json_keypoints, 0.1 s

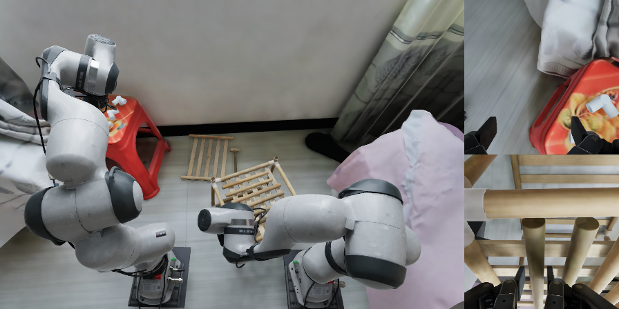R 151 -82 300, 23 -54 -81, 92 38 0, 30. L 411 563 616, -25 43 -87, 87 50 0, 89. Camera -170 26 1345, 54 0 -84, 2 -100 2
{"right": {"points": [124.1, -17.2, 397.7, 128.2, -91.4, 300.2, 174.5, -72.2, 300.4]}, "left": {"points": [440.9, 511.8, 720.2, 458.2, 590.8, 616.2, 363.7, 536.1, 616.2]}}

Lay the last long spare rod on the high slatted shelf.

{"right": {"points": [123.7, -17.8, 404.2, 127.6, -92.0, 306.6, 174.0, -72.7, 306.8]}, "left": {"points": [441.1, 511.8, 720.2, 458.2, 590.9, 616.2, 363.7, 536.1, 616.3]}}
